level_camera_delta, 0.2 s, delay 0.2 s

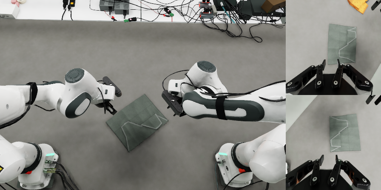R 181 863 274, -18 97 -18, -57 4 82, 49. L -141 875 284, 24 97 -4, 65 -19 -73, 49. Camera 1023, 3 92 39, 100 -3 0

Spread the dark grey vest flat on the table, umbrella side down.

R484510489502492505501 L516508488500503498499
